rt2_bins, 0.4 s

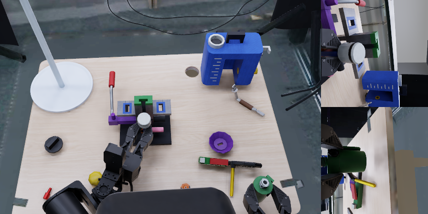R 265 -274 97, 86 -9 -50, 10 100 -1, 48. L 482 23 71, 90 -37 -22, -39 -92 -4, 14. Camera 19 0 906, 54 -3 -84, -5 -100 0

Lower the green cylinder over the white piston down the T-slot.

0 141 152 152 128 129 149 241 129 128 128 128 142 127 232
